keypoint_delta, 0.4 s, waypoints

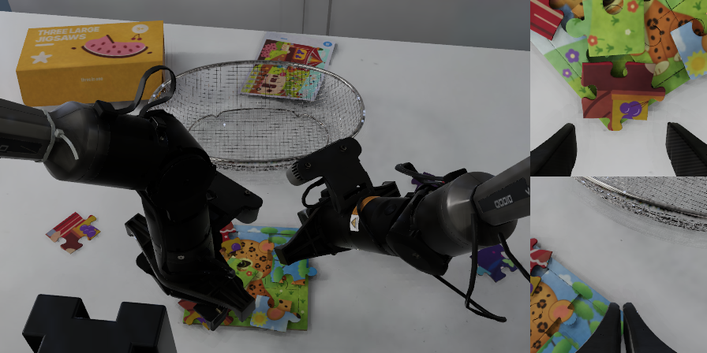R 55 570 450, -42 69 60, 82 -1 58, 3. L -78 570 335, 1 100 0, 76 -1 -64, 62. Camera 616, 0 74 67, 100 0 0

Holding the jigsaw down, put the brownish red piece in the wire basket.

R499521502503499503496499498 L498511504497499502504499496
